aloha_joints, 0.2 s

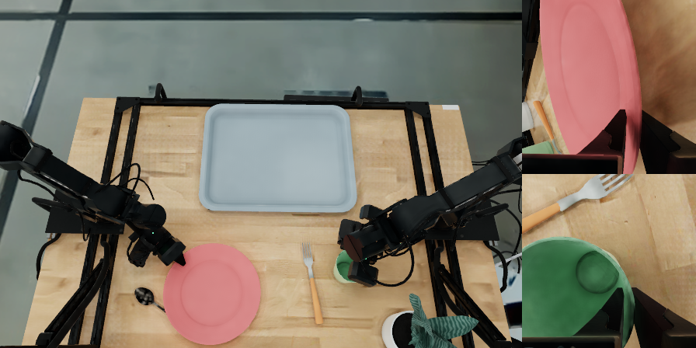R joints 25 82 52 -48 3 42, -109 -205 99, -3 22 -98, 96 -28 -9, 5. L joints -19 62 7 12 16 105, -129 235 45, -49 -56 -67, 44 50 -74, 7. Camera -318 30 1043, 40 0 -92, 2 -100 0
[-0.323, 1.084, 0.121, 0.201, 0.280, 1.832, 0.08, 0.444, 1.428, 0.913, -0.833, 0.059, 0.726, 0.06]

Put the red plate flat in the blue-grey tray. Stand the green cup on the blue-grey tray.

[-0.329, 1.053, 0.124, 0.164, 0.269, 1.834, 0.00, 0.439, 1.420, 0.943, -0.872, 0.058, 0.722, 0.00]
